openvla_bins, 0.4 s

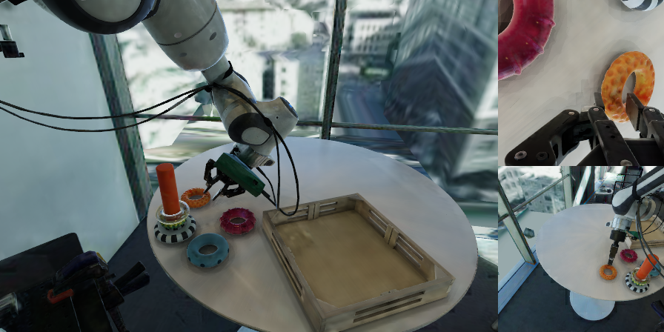R -111 80 825, -60 64 48, -77 -61 -16, 29. Camera 495, -1 -88 -48

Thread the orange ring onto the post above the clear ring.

124 132 131 128 128 128 82
